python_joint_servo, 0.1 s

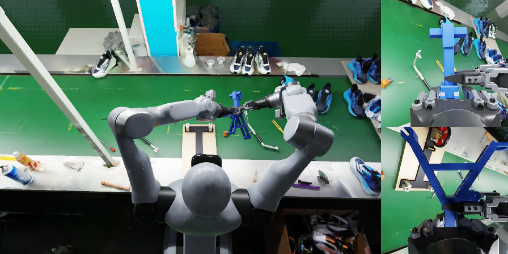R joints -84 -73 16 90 -33 33 64, 509 -188 422, 23 72 -65, -38 68 62, 22. L joints 92 82 -72 -102 159 13 -5, 488 -192 412, 37 -69 -62, -23 -72 65, 46. Camera -192 33 1330, 54 2 -84, 3 -100 -1
right.servo_j([-1.466, -1.279, 0.276, 1.579, -0.582, 0.578, 1.121])
right.gripper.move(0.022)
left.servo_j([1.603, 1.432, -1.259, -1.778, 2.773, 0.234, -0.081])
left.gripper.move(0.046)

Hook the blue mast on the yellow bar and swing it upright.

right.gripper.move(0.000)
left.servo_j([1.603, 1.432, -1.259, -1.778, 2.773, 0.232, -0.081])
left.gripper.move(0.047)
